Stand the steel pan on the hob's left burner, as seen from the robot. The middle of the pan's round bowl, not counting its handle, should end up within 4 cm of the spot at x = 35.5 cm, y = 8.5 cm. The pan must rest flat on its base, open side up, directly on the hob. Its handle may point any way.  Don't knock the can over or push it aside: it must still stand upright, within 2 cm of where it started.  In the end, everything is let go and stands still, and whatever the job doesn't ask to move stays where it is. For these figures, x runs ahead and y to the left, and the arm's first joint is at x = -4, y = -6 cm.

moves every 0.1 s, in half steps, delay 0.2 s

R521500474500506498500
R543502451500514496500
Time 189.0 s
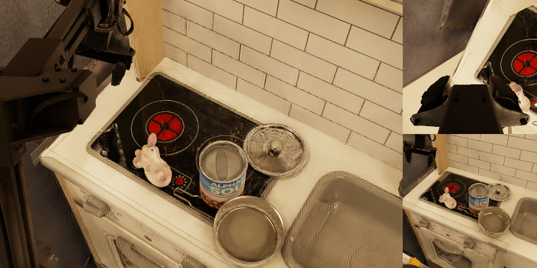C555 R462631369474597500404474511056

R567494427501522494500
R593486412503530492500
R605486405503532492500
R611488406505532489500
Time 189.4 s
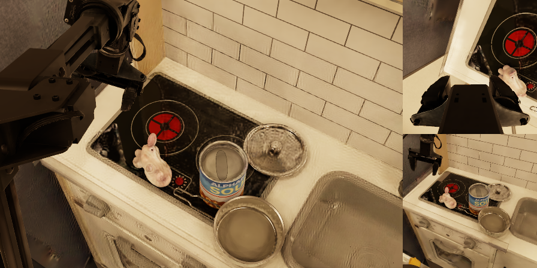C555 R468633357475597499405475520056

R613494406503532490500
R613498406503532490500
R617504408501532490500
R619508407501532490500
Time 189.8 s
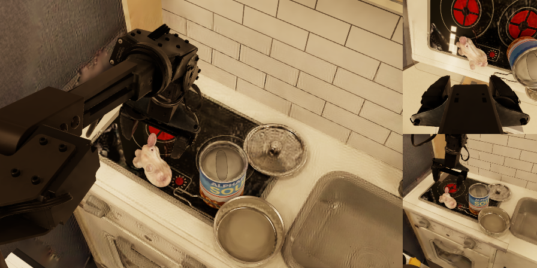C555 R490632335480598503410480539056

R619522409501532490500
R617534410499532492500
R601548425499526494500
R582560437498522496500
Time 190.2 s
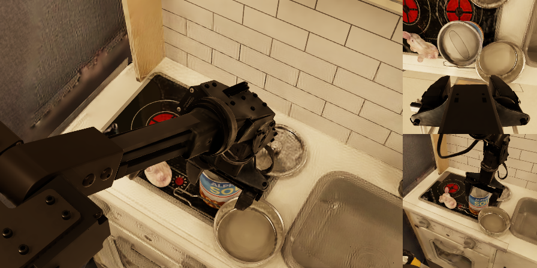C555 R509634321486599507415485551056

R554560460496514500500
R536554476496508500500
R519540488
R512526495
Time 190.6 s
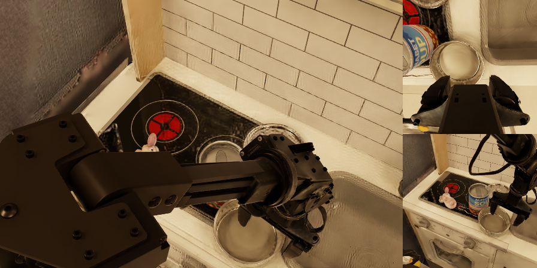C555 R522644312489599508421486560056

R508514499
R506510497
R508506497
R506506497
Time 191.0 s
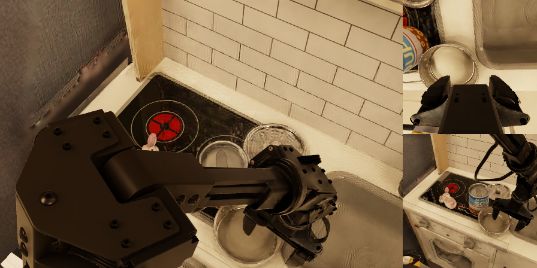C555 R523647311489599507422487561056

R506504499
R506506497
R504504498
hold
hold
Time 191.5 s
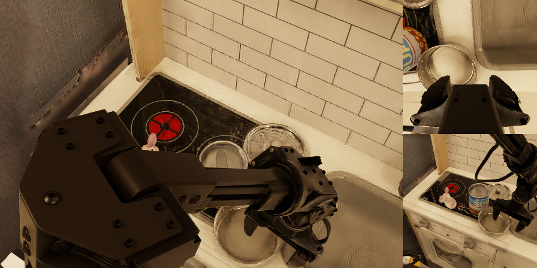C555 R524648311489599507422487561056

hold
R506514497
R510526495
R506532495500500500479
R502534498502502502479
R496526500500502502478
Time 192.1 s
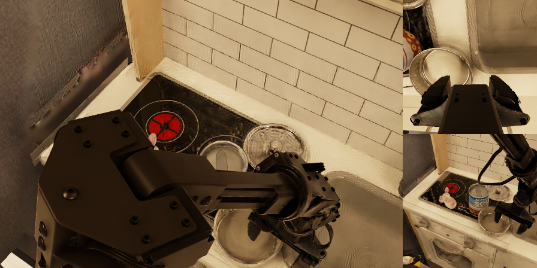C555 R526652310491599507421488561047

R494520499498502502488
R496510500500502502469
R496504500500502502474
R496500500500502502488
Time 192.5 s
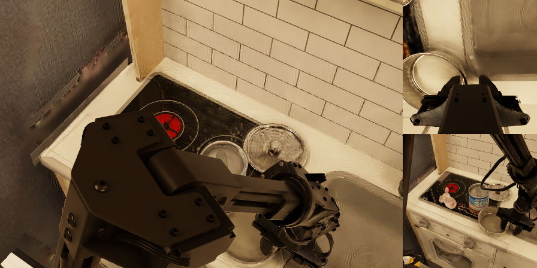C555 R526655310491599507421489560012

R496500502
R496500500
R496500500
R500482496500500498496
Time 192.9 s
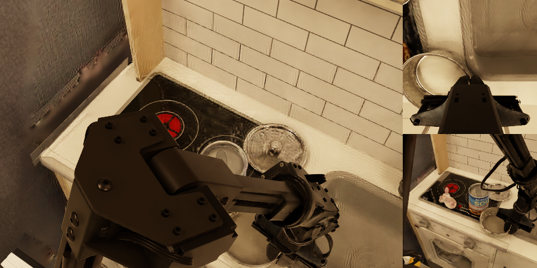C555 R526656310491599507421489560004

R505464489498500496496
R506438483495500494496
R510414483495500490496
R509404491499502490496
R506404495499502492496
R506422501501500492496
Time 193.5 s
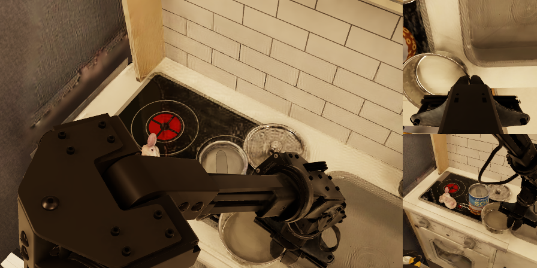C555 R526643307493600504421492561004

R503440506
R498466502
R500482502
R500490500
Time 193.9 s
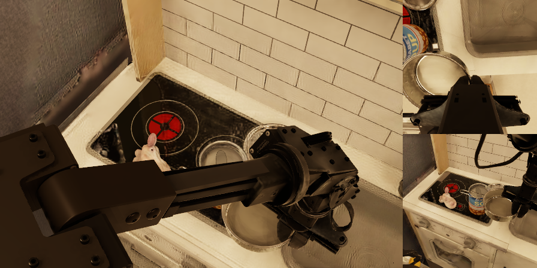C555 R527633307496600505421494561004

R500492500
R498494498
R498494498
R500494498
R500496498
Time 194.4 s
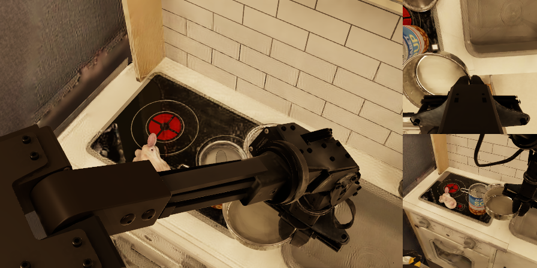C555 R527632307496600504421494561004

hold
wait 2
R484488522498498502496
R468478543498494502496
R448480582500486500496
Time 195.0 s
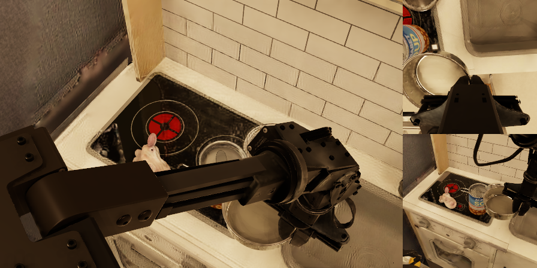C555 R526631307495600503422494563004

R431486608500480500496
R428494624500476500496
R429502628500476500496
R435512629498478502496
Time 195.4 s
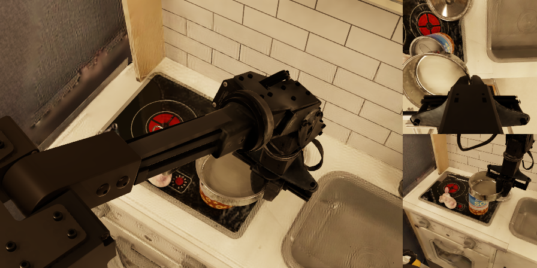C555 R517625325497600504418495557004

R439516631496478504496
R449540626496480504496
R456564621496482504496
R466598598494484505496
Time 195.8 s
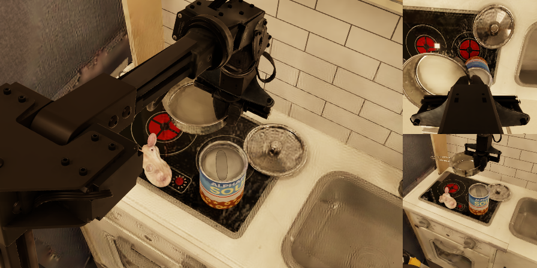C555 R508625351498600505412495547004

R472620581494486503496
R481614550494492503496
R487600528
R493570513
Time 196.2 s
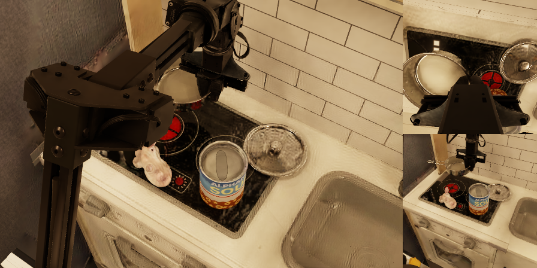C555 R504640365496600502408496540004

R497552506
R496536504
R496528502
R496520504
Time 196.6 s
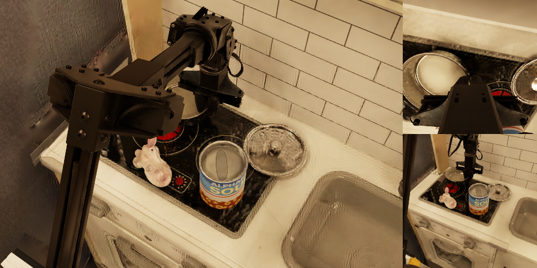C555 R503652368496600500408496539004

R496518502
R496514502
R496510502
R496510504
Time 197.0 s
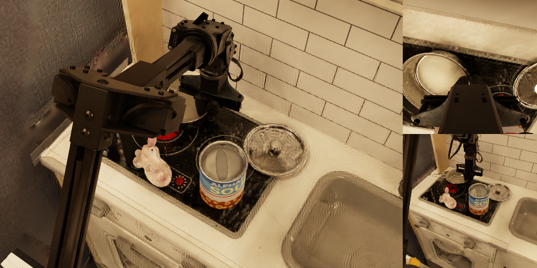C555 R503654368496600500408496539004

R496510504
R496510500
R498506500
R498504502
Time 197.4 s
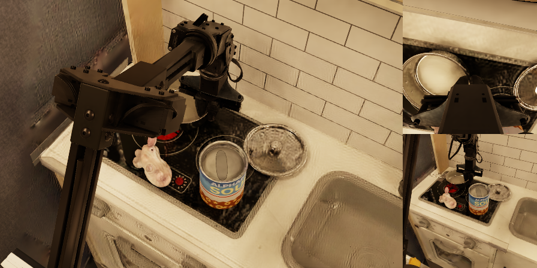C555 R503654368496600501408496539004

R498504500
R498504500
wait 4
R498502500500500500518
R500502498500500500518
R500498498500500500530
R502492500502500500519
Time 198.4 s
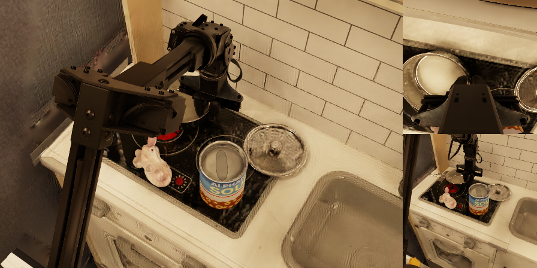C555 R503656368496600501408496539020

R502478502502500500526
R504468500500500500518
R504452498500500500510
R504434496
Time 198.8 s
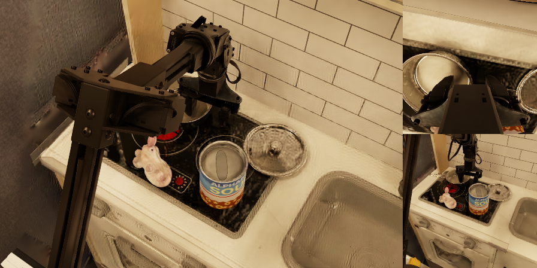C555 R503655368496600500408496538053

R507430493
R511436489
R509452485
R510466483
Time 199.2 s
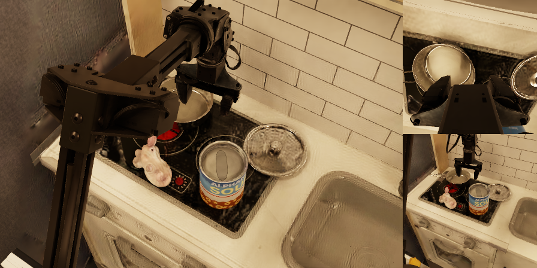C555 R502646368496600501408496538055

R509482485
R507488491
R503492494
R501492494
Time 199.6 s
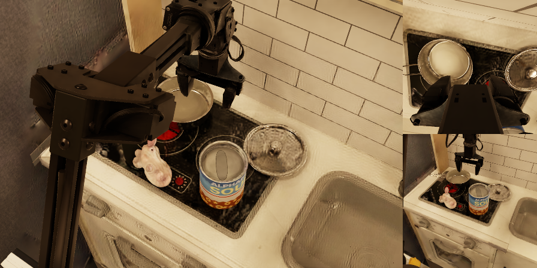C555 R503642367496600502408496539055

R503492494
R503492494
R504492496
R502496498
hold
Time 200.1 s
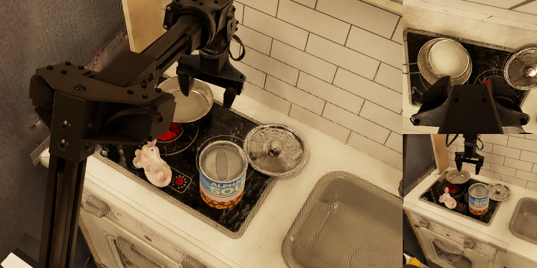C555 R503641366496600502408496538055

hold
hold
hold
hold
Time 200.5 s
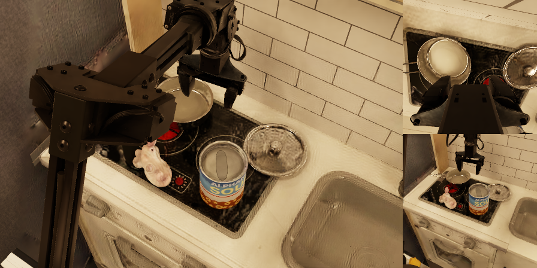C555 R503641366496600502408496539055

hold
hold
hold
hold
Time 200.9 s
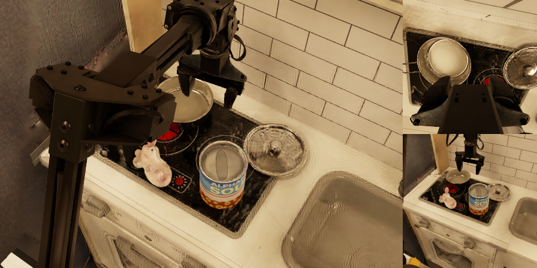C555 R503641366496600502408496539055

hold
hold
hold
hold
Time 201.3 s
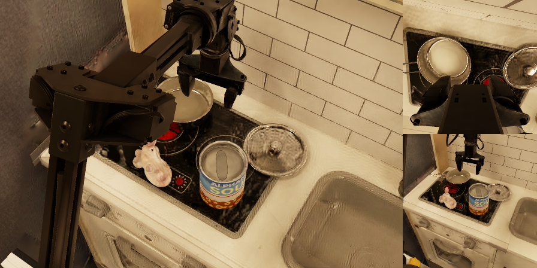C555 R503641366496600502408496539055

done
